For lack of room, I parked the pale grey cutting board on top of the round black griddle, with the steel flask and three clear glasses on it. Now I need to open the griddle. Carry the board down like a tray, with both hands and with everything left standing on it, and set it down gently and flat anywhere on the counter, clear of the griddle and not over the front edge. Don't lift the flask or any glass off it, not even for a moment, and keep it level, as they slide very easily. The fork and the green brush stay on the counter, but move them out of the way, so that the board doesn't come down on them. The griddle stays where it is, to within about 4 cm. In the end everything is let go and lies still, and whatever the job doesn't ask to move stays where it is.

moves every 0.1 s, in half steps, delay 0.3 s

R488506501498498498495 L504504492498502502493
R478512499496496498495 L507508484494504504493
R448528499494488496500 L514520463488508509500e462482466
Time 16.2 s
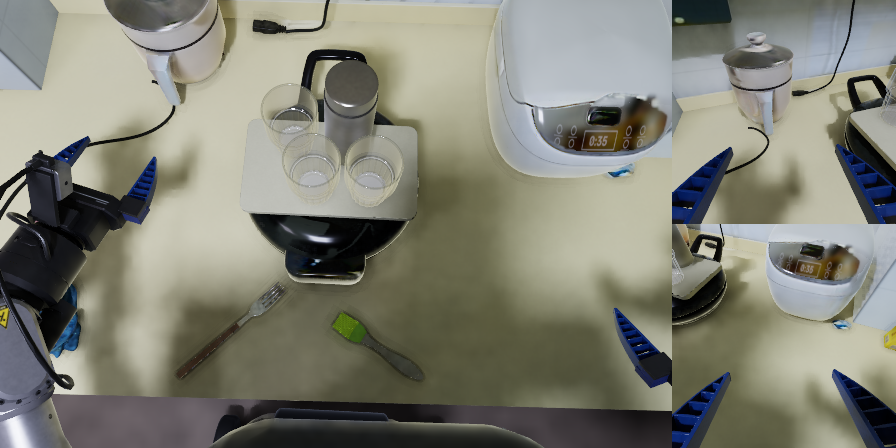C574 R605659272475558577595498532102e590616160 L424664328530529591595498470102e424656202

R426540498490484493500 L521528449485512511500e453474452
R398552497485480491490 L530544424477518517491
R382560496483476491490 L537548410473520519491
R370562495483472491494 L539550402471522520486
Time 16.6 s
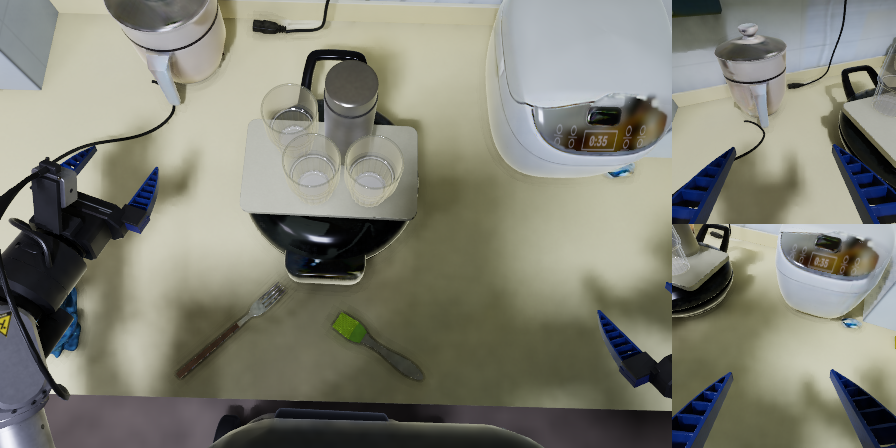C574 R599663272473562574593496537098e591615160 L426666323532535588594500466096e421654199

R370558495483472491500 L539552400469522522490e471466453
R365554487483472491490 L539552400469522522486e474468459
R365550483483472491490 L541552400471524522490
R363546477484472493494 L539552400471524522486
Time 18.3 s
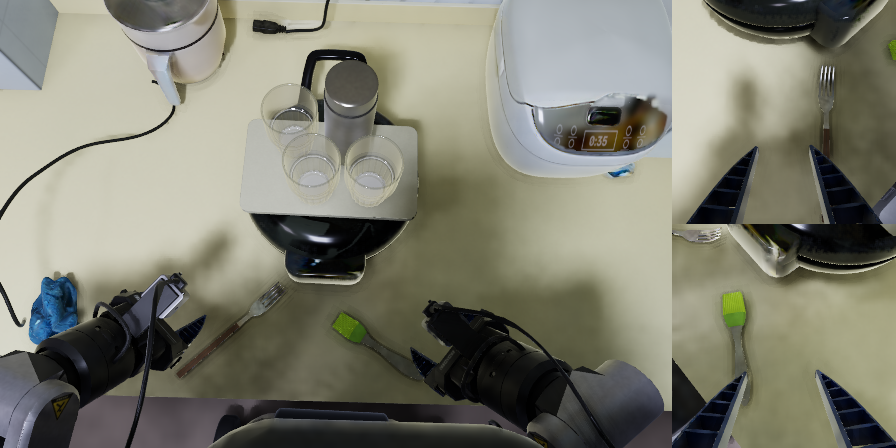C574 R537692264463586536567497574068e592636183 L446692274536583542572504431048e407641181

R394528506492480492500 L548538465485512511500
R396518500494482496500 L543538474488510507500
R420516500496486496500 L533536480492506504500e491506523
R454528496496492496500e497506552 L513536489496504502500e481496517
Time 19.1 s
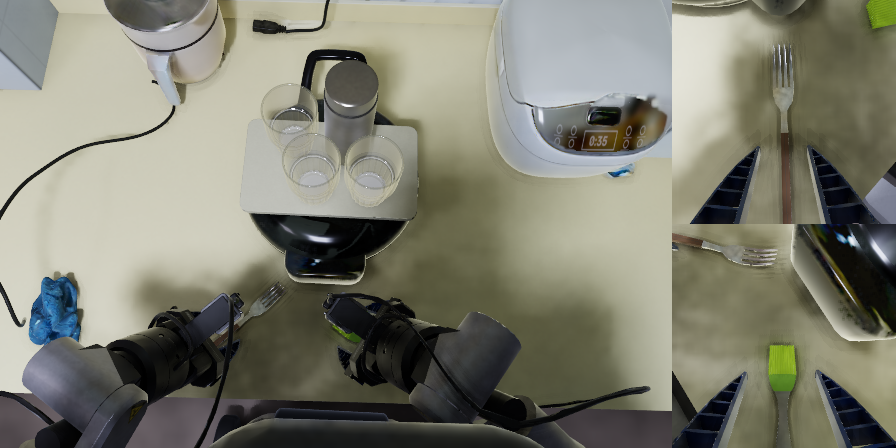C574 R509702265464590524555500583068e581650207 L457705266531591529566501425046e405643188

R504510496498500500460e512494507 L500504498498498500460e490496507
R504504498498500498460e511494509 L498502500500502502468
R504502502500500498465 L500500502500502500488
R504502500500502500469 L500500502500500500492
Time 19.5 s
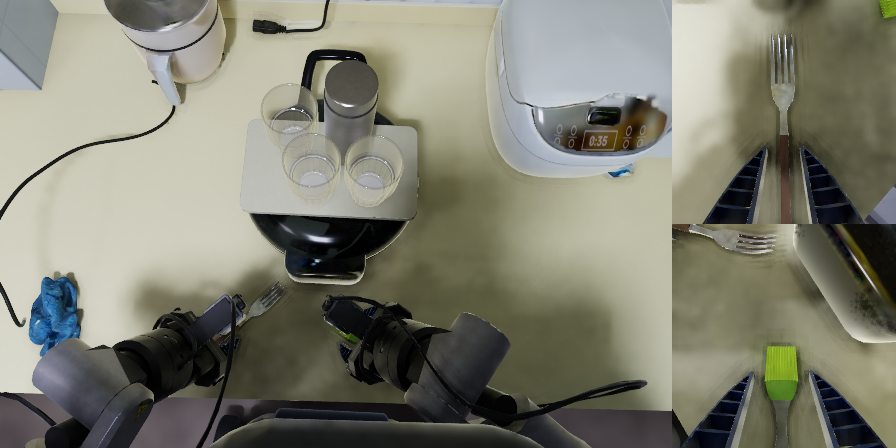C574 R509707265464590524555500584045e583649208 L457709266531591528567500425022e405643188

R502502500500502500469 L500500502500500500492
R502502500500500500469 L498500500500500500492
hold
hold
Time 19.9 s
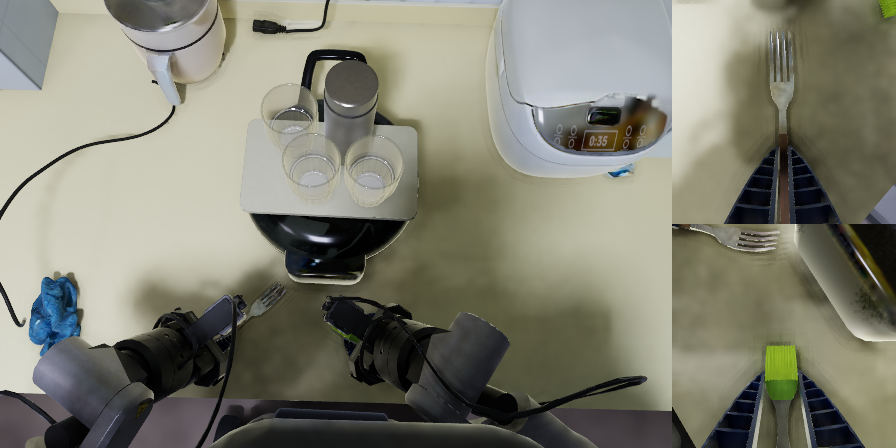C574 R509707265464590524555500584032e584649209 L457709266531591528566501425008e404642189

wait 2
R506488502 L498492502
R510476503 L494482504
R523454517 L485464515
R535440526e551468551 L477450523
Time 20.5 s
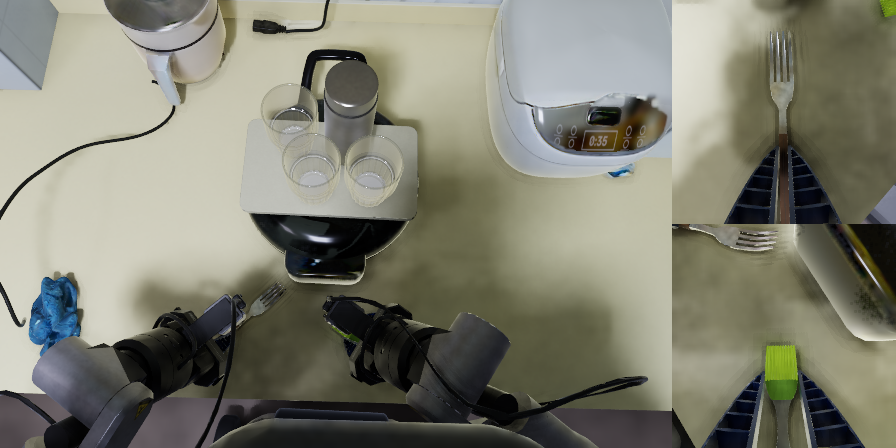C574 R510707265464590523555500584032e585648209 L457709266531591528566500425008e404642189

R567454549504494500490e583440558 L460460544502488502492e456478538
R593474563506484498490 L445476557502476502492e458478538
R614488580504484498490 L428486570502470502492
R619490588502486498490 L420490580502466500492
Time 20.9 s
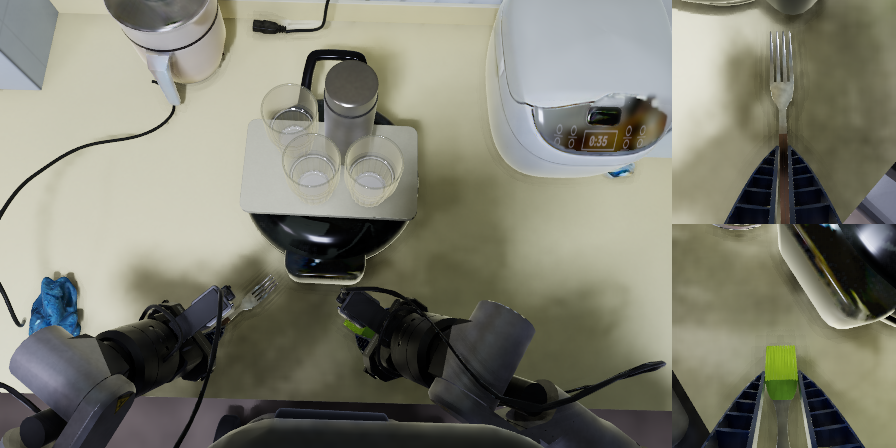C574 R517698268463590521552502585032e593642215 L452701270531591529569500428008e400641193

R608492608504486498490e543434552 L421494588502464500492
R592494619504486498490e520450569 L427496590500464502492e479494561
R575496628504486498490 L442498579500468500492e477490561
R557498627502486498490 L453502567502476502492
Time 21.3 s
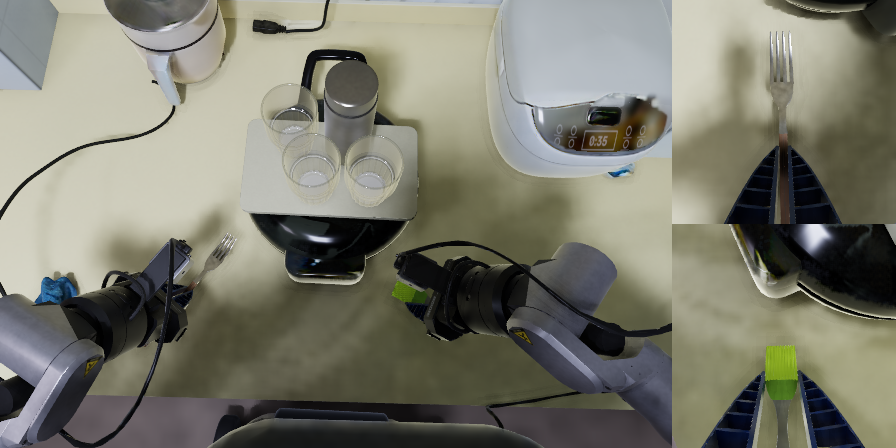C574 R539697284460590516540502592031e605629224 L437699285522591535584500446008e395639201

R537512598502490500490 L470520546500486500492
R524524573502494500490 L482534533500494500492
R512538537 L491536517e497496514
R501542520 L496530506e492494508
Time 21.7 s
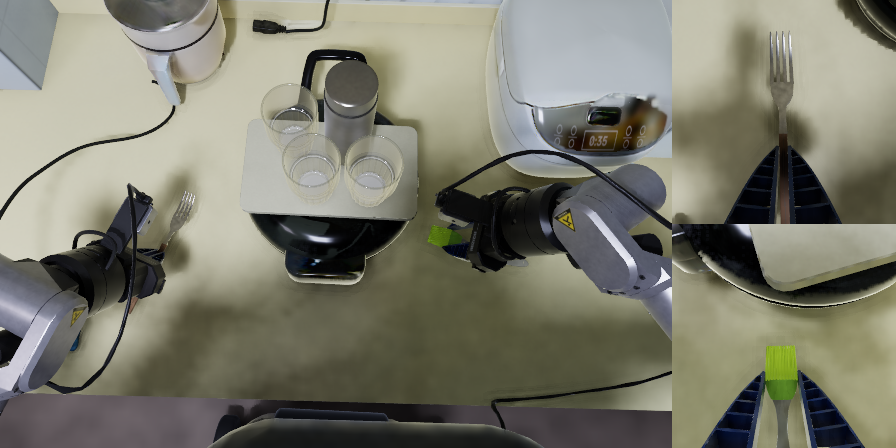C574 R552697307460591513530499595031e604624237 L427700299515591539593501462008e393639210

R498538506 L498526500
R496528502e492502506 L500522500
R496512502500500502524e498496506 L502512500500500500523
R498504500500500500524 L502504502500500500523
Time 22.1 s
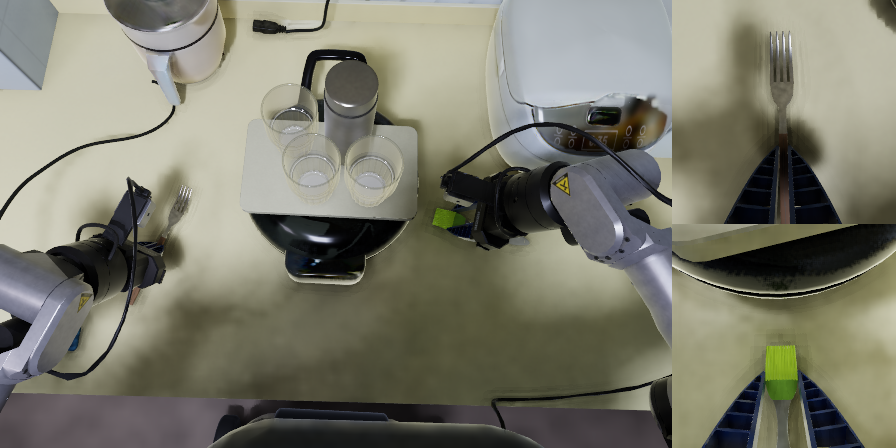C574 R554706312460591513529499596031e600626243 L425707301515591539593501463008e393639212

R498500502500500500520 L502500500500500500517
R496500500
R496498500
R496500500
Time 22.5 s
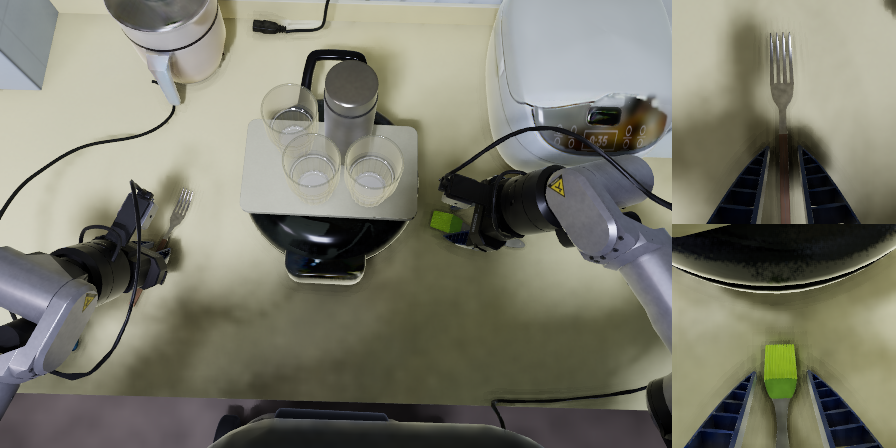C574 R554707312460591513530500596054e599626243 L425708301515591539593501463029e393640212

R496500500
hold
hold
hold
hold
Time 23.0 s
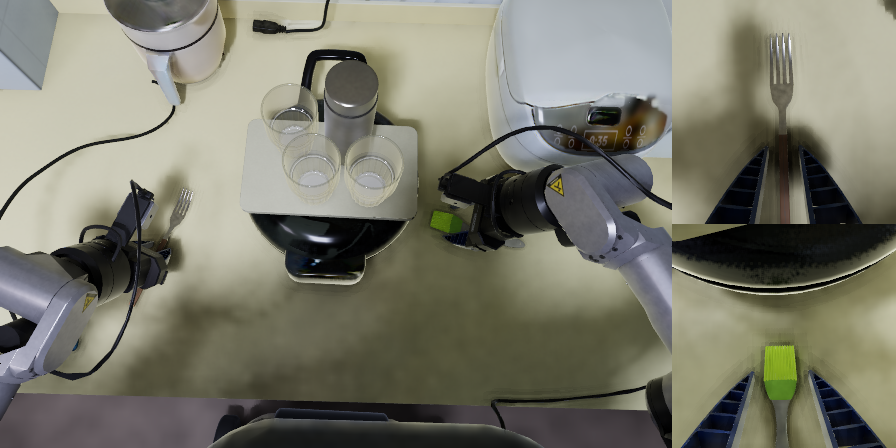C574 R553707312459591513529500596054e599626243 L425708301515591539593501463029e393639212

R500488496 L500494500
R500476492 L500486500
R501448486 L496466502
R501426480 L494452502
R495430488 L499442510
R492444496 L505440514e471468526
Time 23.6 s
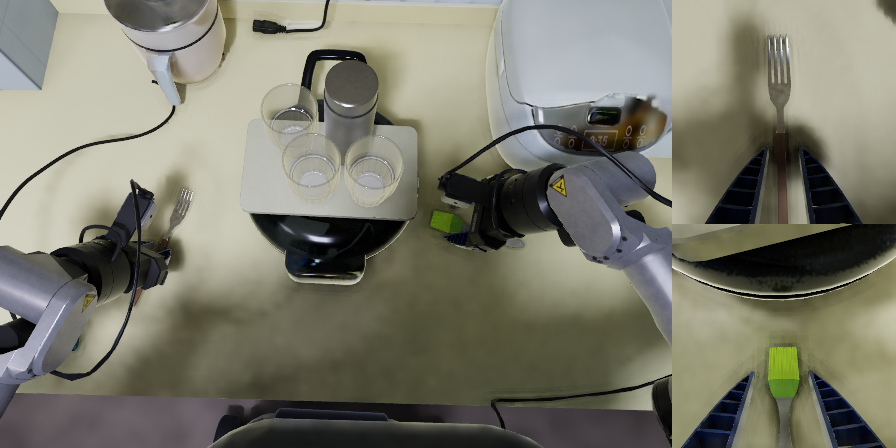C574 R553702311459590512529500596054e601624243 L426705300515591538593500463029e392638213

R490462503496514508493 L511452517500498494500e472466532
R492474508493528516493e514484493 L515470515495498488500
R492480508487544525500e515492483 L527474525489494479508
R493480510482556529500 L538468536487492473508
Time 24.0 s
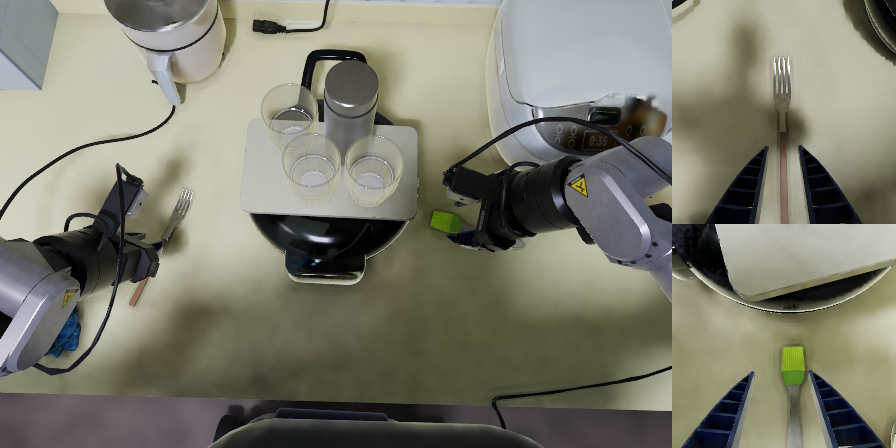C574 R551690309457590513533502595051e605620241 L427695302516591538593498464029e389635217

R485476517480562535500 L555460551484488467505e500480572
R479472523480564537500 L565456557482486461500e502476582
R475472523480564537492 L567454563482488461500
R473472523480564537492 L571454562480486457500
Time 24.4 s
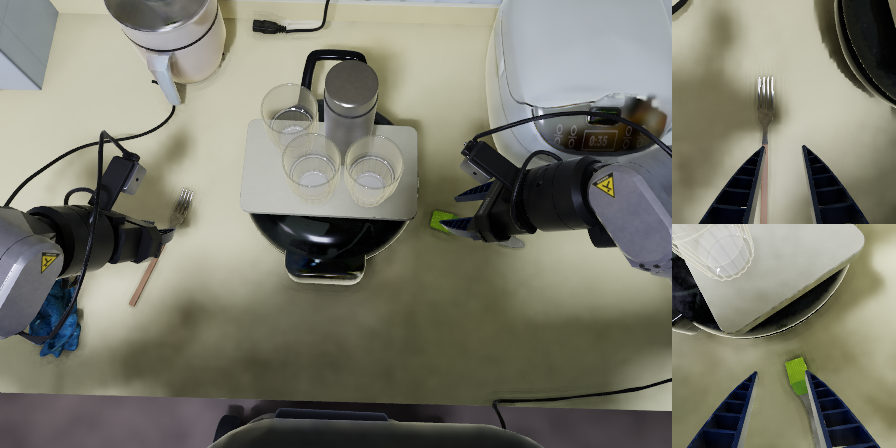C574 R548685312445581521563523574048e607620237 L436689307532590530593476472037e389633227

R473472521480564537495 L571454558480488459500e528488573
R473472521480564537500 L565456557482488463500e524480567
R477476517482554533500 L551466547486490471500
R481478513486546529500 L544472538489492475500
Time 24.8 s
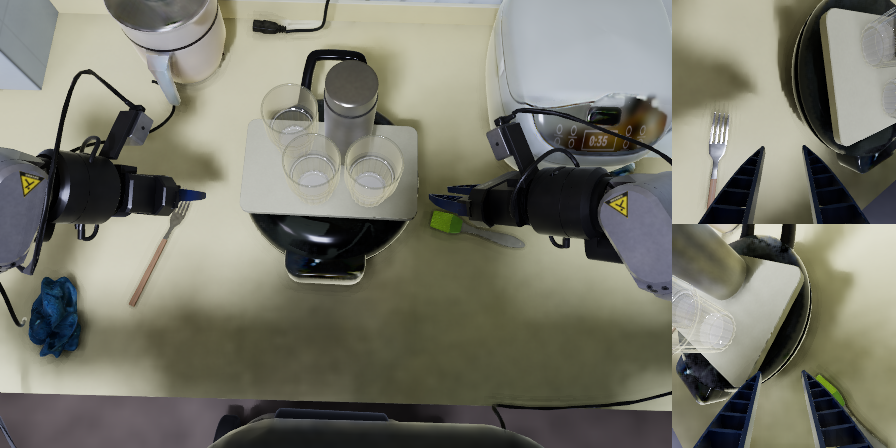C574 R542680317439569538579552533040e607623231 L450681319556580521583446486037e393631241

R487484511491532519500e489524477 L529480522491494482500
R490490505495518510500e489520485 L517486517495496490500e499482518
R496494502498508506500 L507492510e491480511
L498500504
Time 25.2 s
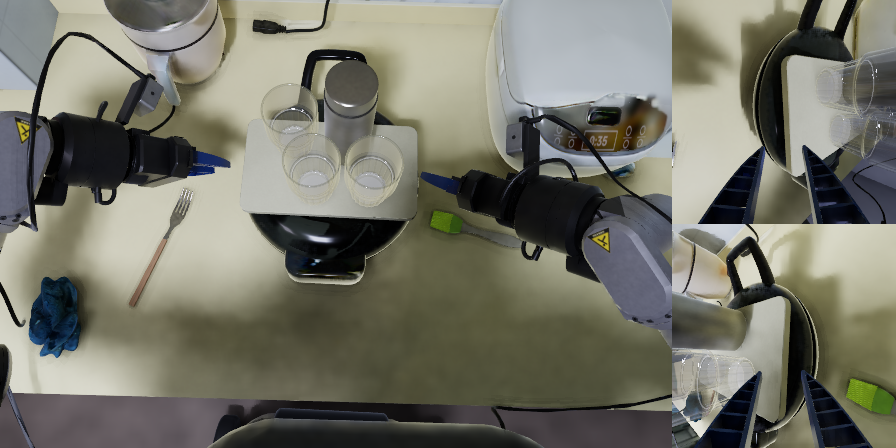C574 R538675321441562551573569500040e607627225 L459675326568571517572431496037e397629250

hold
hold
hold
hold
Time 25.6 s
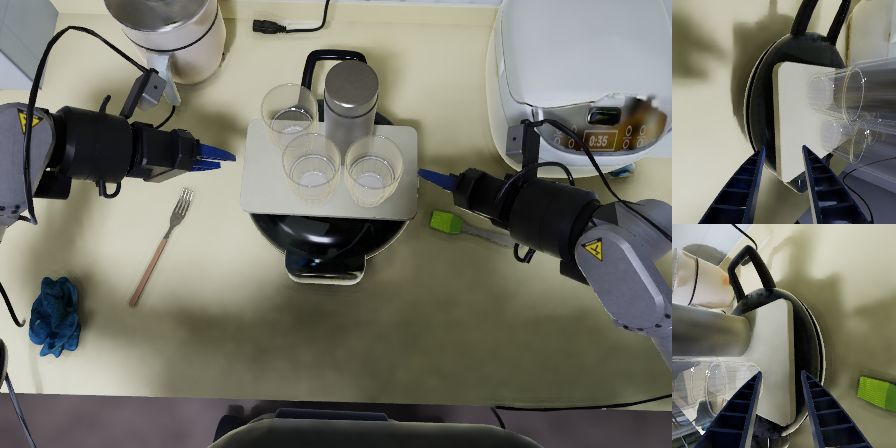C574 R537675321441561552571571497040e605629224 L460675327569570517571430497037e397627252

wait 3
R494506504 L506506502
R489512511 L512512505
R481524517 L526526507500502500500
R477528521500502500500 L533532510
R477526519 L530530508e517502515
R479520517 L524522507e511498513
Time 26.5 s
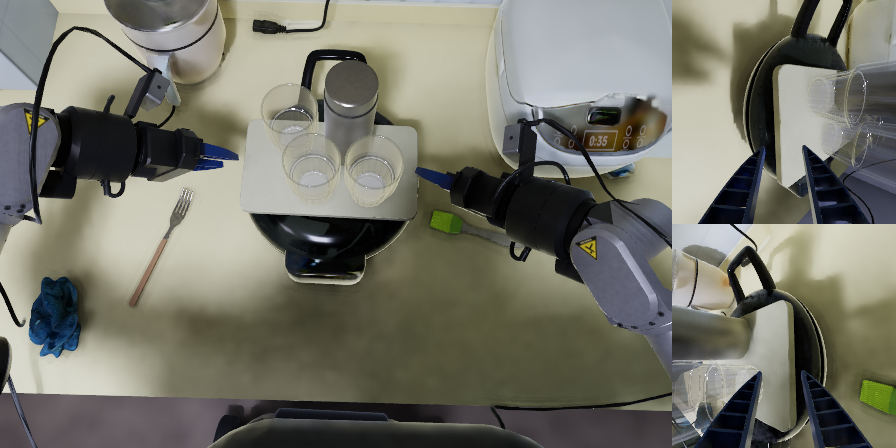C574 R536676322441561553571571497040e604630225 L462676328569570518571430497037e398628252

R485516515 L518518503
R487514513 L518516503
R492510506500500498461 L510510501500502500462
R496504502500500498461 L504504500500502500462
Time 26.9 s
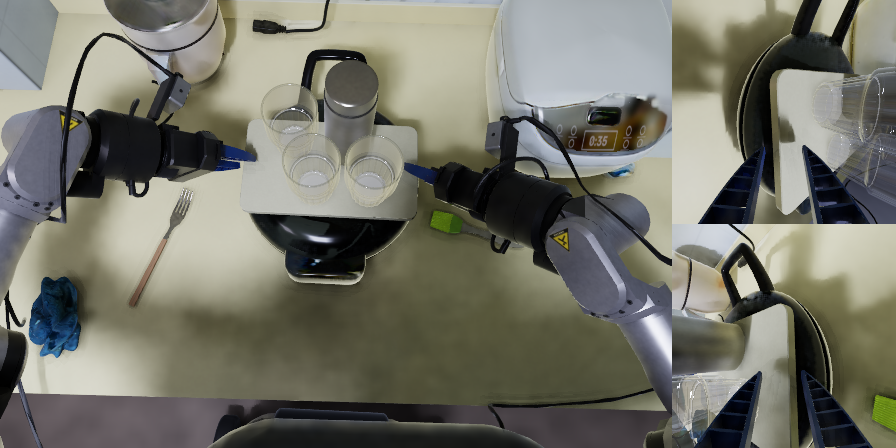C574 R532681326442561554570571496040e600633229 L467682330569570517571430497037e402629255

R496498500498500500475 L502500500500500500477
R496498500500500500476 L502500498500500500477
R496498500500498500476 L502500498500500500477
hold
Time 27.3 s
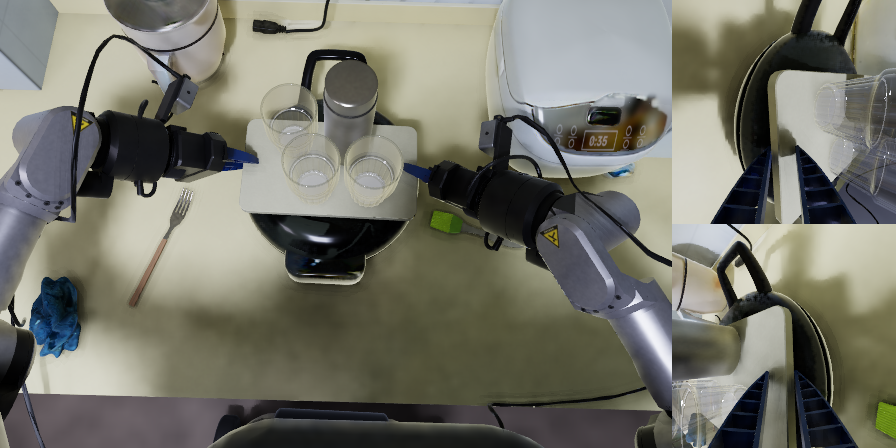C574 R531683327442562554571570496025e599634230 L468683330570570517571430496023e403630255

R494494500 L504496498
R492488500 L506490498
R492476500 L506478500
R492466500 L506468500
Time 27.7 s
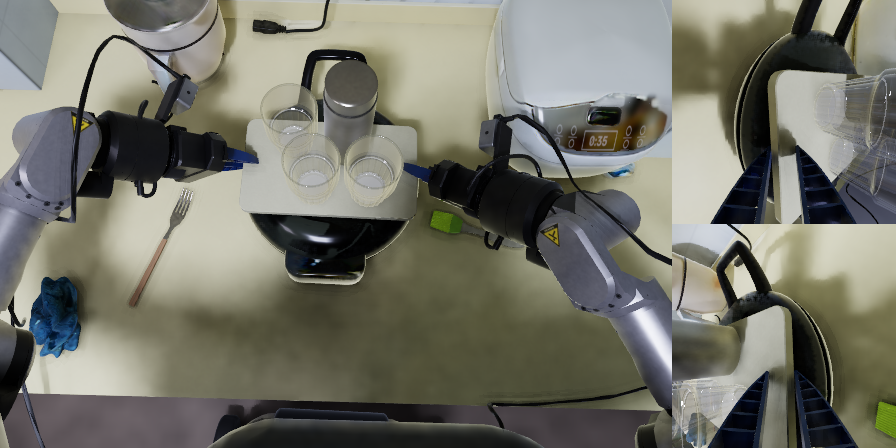C574 R531683327442562553571570496025e599634230 L468683330569570517571430497023e403629255

R494464504 L508466504
R494468506 L508470506
R494478506 L508478506
R494482506 L506484506
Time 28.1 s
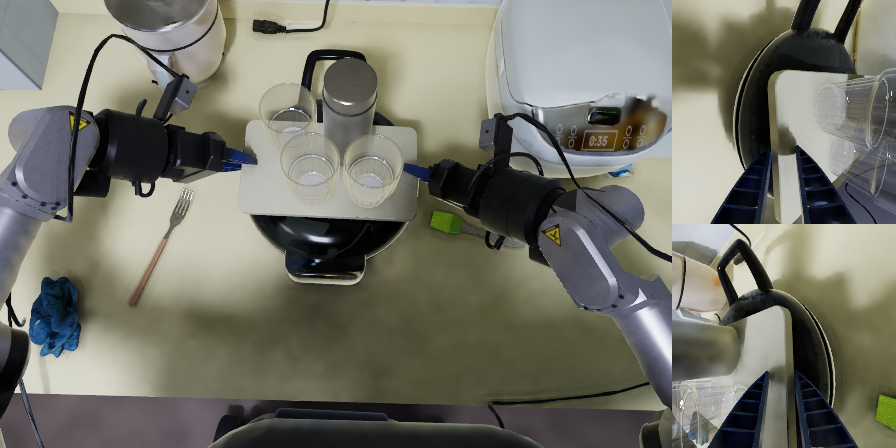C574 R531680326443563552572570495025e600633230 L468681329568571516572431498023e402629255

R494484504 L506486504
R494484504 L506486504
R494486506 L506486504
R494488504 L506488504
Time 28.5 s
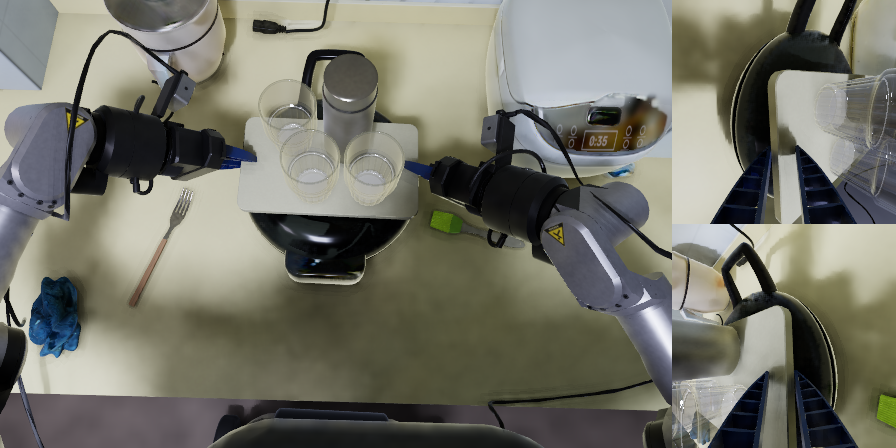C574 R531679326443563552572569495025e600632231 L468680329568571516572431497024e401628255

R494490502 L508490504
R494492502 L508490502
R494492502 L508492502
R494494502 L506492502
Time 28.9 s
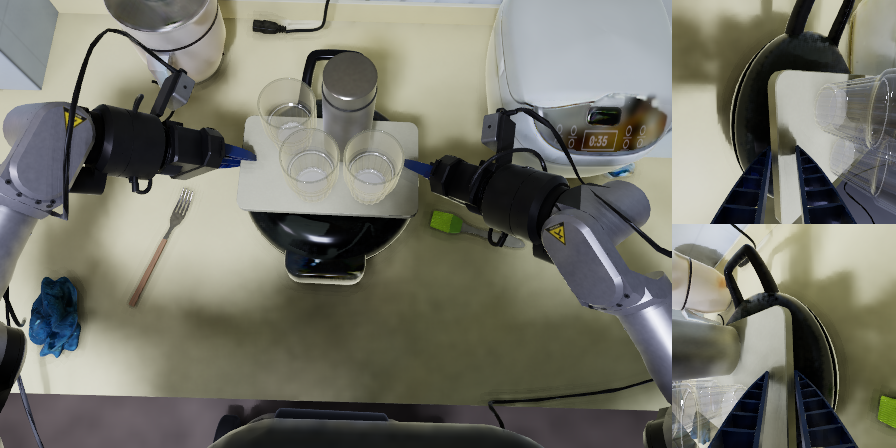C574 R531678327443563553572569495025e601632231 L468679329569571517572431497024e401628255

R494494502 L506492502
R494492502 L508492502
R494492502 L508492502
R494494502 L506492502
R494494502 L506492502
R494494502 L508492502
R498494498 L512492497
R502494492 L516492491
R515494479 L527492479
R522494469 L536494470
R536494456 L550494455
R543496446 L557494447
R555496433 L569494434
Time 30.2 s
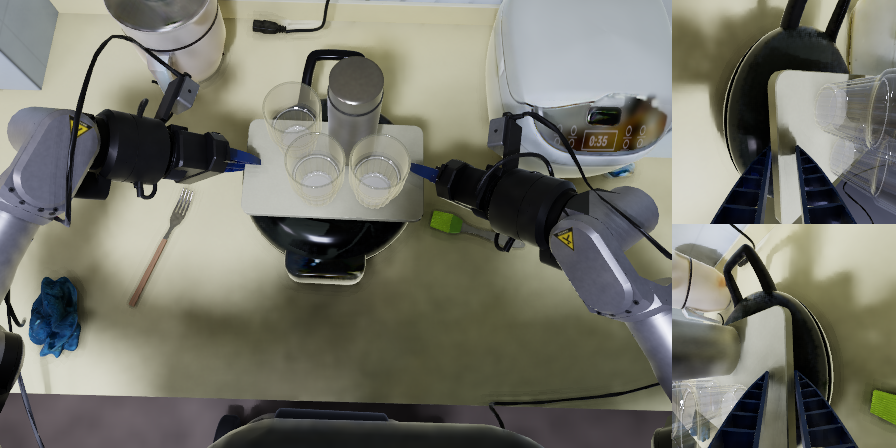C574 R534678324443563553572569496025e603631227 L471679327569571517572431497024e400629254

R562496425 L576494424
R568498420 L582494420
R570498418 L584494419
R574500422e505472408 L588494421
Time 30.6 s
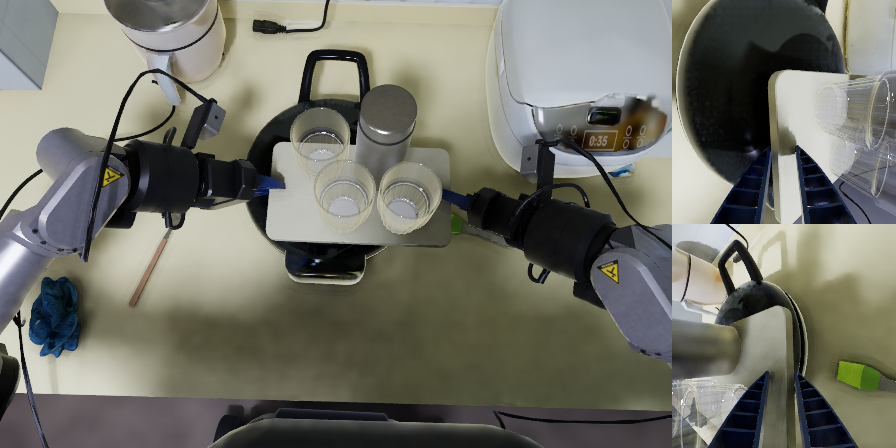C574 R545677313442562553572570496025e609626215 L482679316568571517572431498024e399632249

R576500424e495478414 L590494425
R580502426 L594494427
R582504428 L596494427e571566474
R584504431 L598494431500504496490e588574467
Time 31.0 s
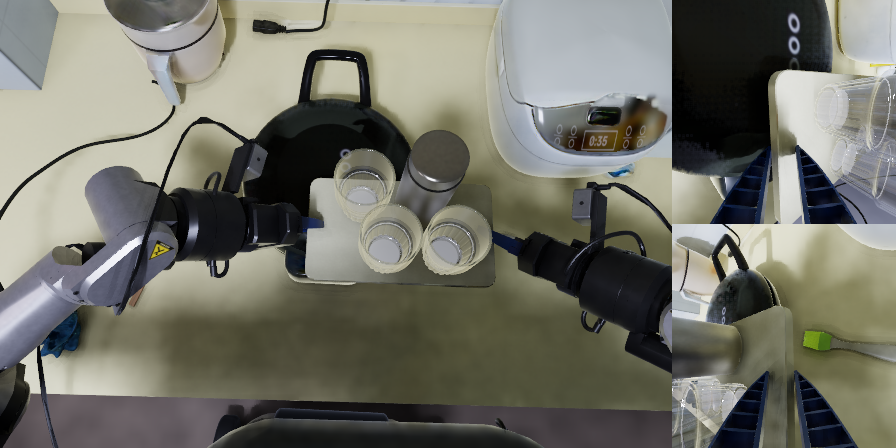C574 R562677296442562553572569498024e612619196 L499679299568571518573431498024e403638244

R587504435 L603492432500502494490
R589504437 L605490436500502494490
R591508437 L605492436500504494490e602548463
R589506441 L605492440500502494490e608544452
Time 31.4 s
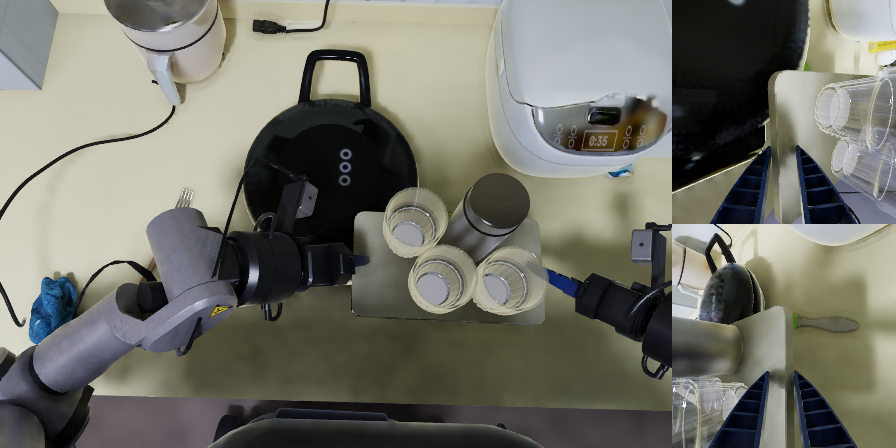C574 R577677285442562553572569498024e610616186 L514680288567572518573432497024e415648241

R589506443 L605492440500502494490
R575518450 L591504447500502494490
R562530457 L578516454500502494490e565514450
R546550467 L562538465e549512443
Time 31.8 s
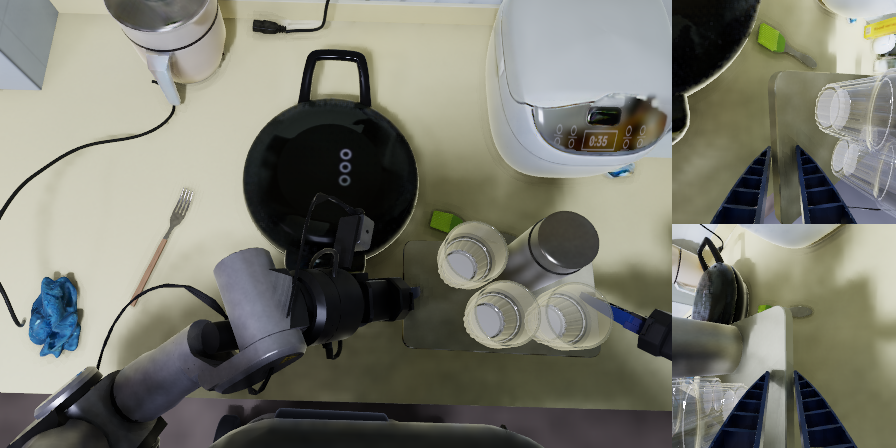C574 R598679272443562554572569497024e609615182 L535681275567572517573432497024e435656233

R535568474e506516534 L551556471
R521576481e504520540 L537564478
R515574483 L531562480
R507562490 L523550487e514502469
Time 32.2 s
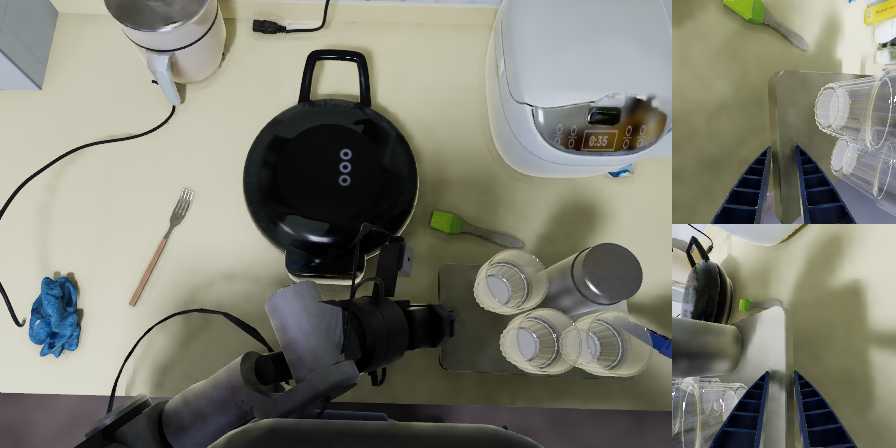C574 R609688266443562554572569497024e609618186 L546691269568571517573431497023e444659225

R500552492 L516540491e515502473
R496534496 L514524495
R496524498 L512514497
R496516496e505498516 L512504497
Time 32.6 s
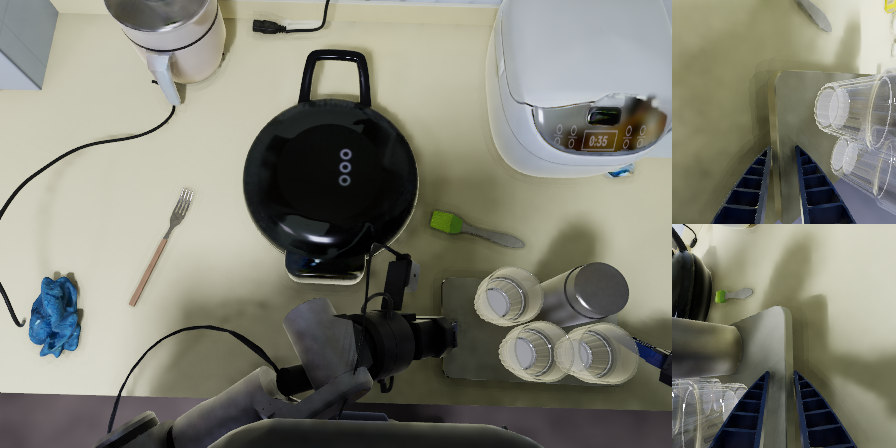C574 R612701264443562553572569496024e609622194 L549704267568571517573431496023e446659221

R496512494e507494512 L512502497
R497508490498500502514 L508498496500502496514
R497504490 L504496496
R501502490 L498496496
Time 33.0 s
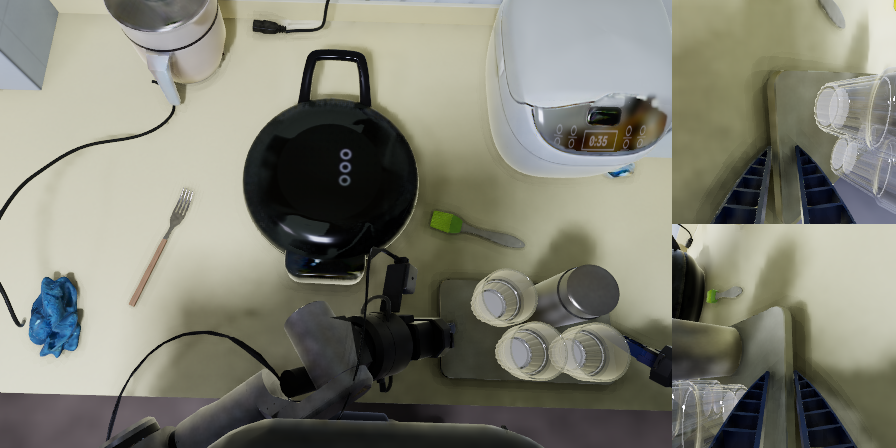C574 R612705265443562554572569496024e609624197 L549707267569571517572431496023e446659219

R510502491498498502489 L490504497500500500489
R514502491496500500488 L488504499500500500488
R514498493498500500493e511488513 L488502499500500500493
R512496493 L490496501
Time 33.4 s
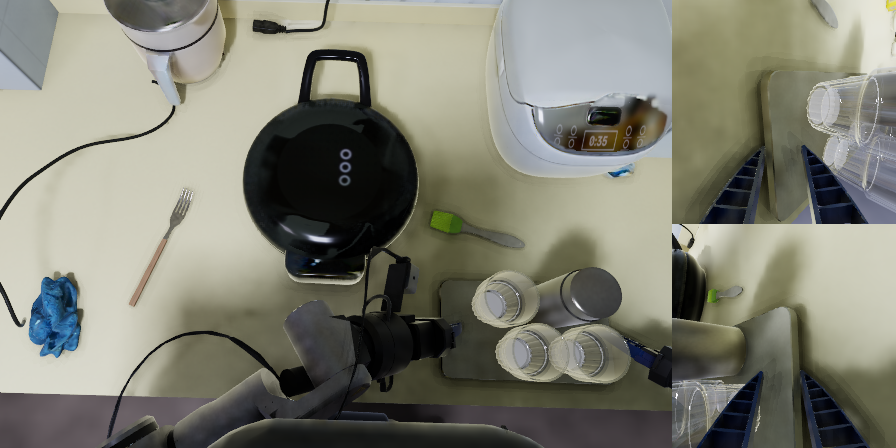C574 R612706264442561554571570497033e610624199 L549706267570570516571430496032e445659219

R513500489 L490496501
R509506485 L492504500
R505506486 L494508498
R501506486 L496506498
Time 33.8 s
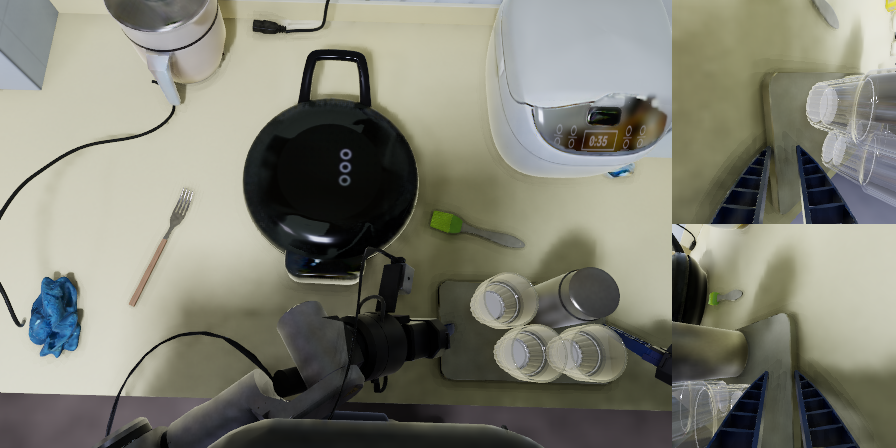C574 R614704265442560555571571497026e611623202 L548705267571569517570429496025e444659219

R501506486 L496506498
R505506486 L496506498
R505506486 L496506500
R501504488 L498504500
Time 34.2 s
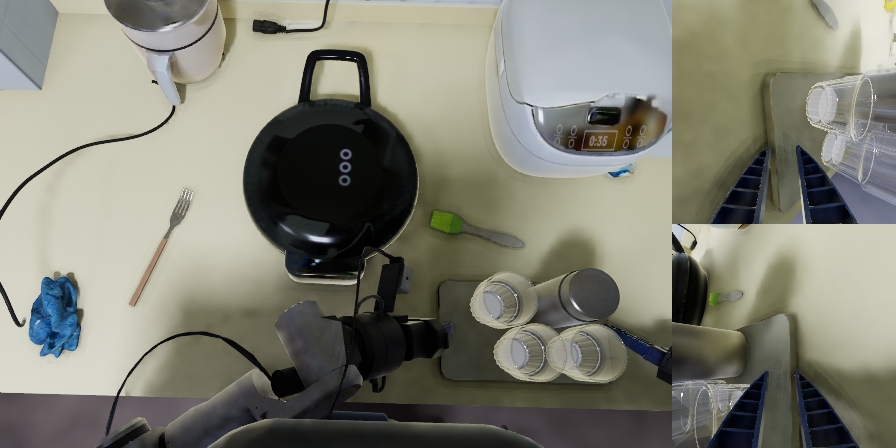C574 R614704265442560555571571498026e611623203 L547705267570569516570429496025e443659219

R502502492
hold
hold
hold
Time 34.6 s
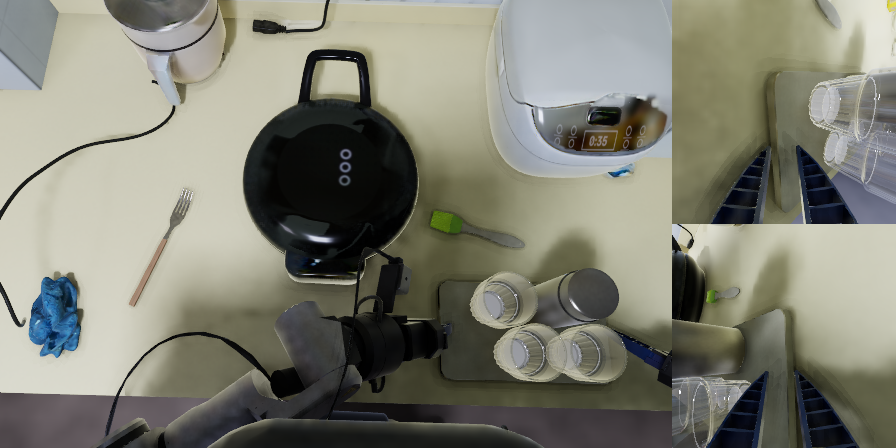C574 R615705264442561554571570496026e611623202 L547706266570569516571429496025e443659219

hold
R502494502500500500506 L496494500500500500506
R506488500500500500506 L492488500500500500506
R510464499500500500514 L490462501500498500514
R514442499500502500511 L488444501500498500511
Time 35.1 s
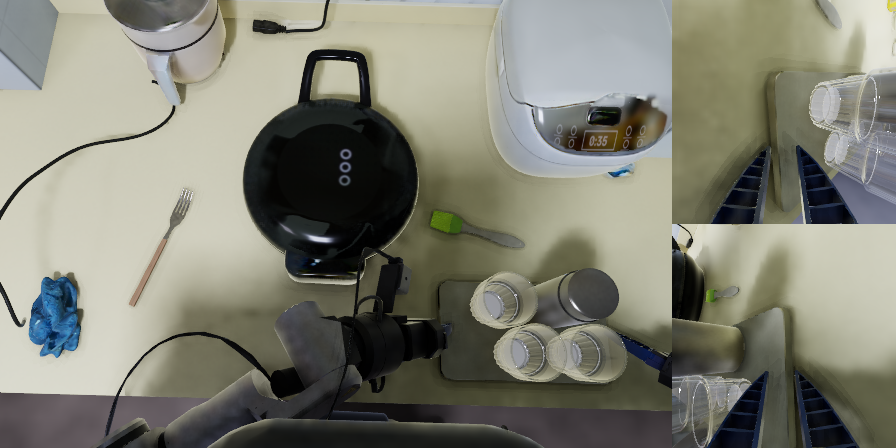C574 R615705263442561553571570496028e611622202 L547706266570570516571430496027e443660219

R520424499500500498518 L486422503500500498518
R522418495500500500513 L480414503500500500513
R526420497500500500517 L480416505502500498517e506500506
R526428495500500498511e520438493 L480424505502500498511e504500508
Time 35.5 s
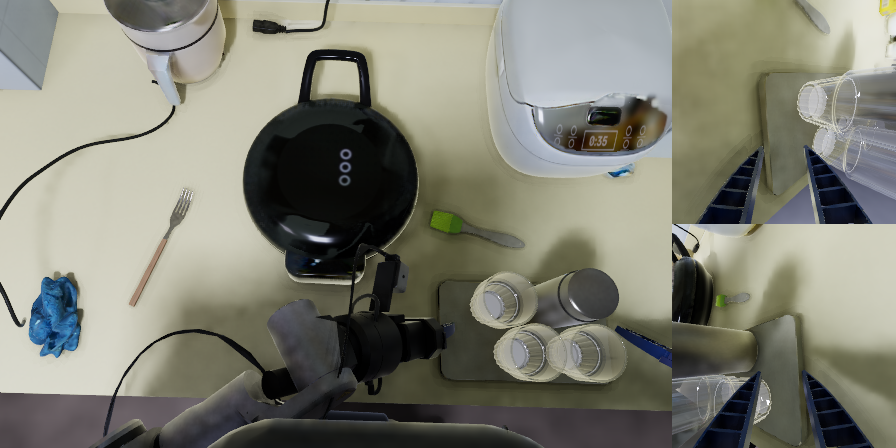C574 R617696264442561554570571496044e613617198 L544698266569570516571430497043e442660219

R520448499500500498506e516448499 L484446503500500498506
R514476491 L490462505
R506490494 L496482502
R504496498 L500492502
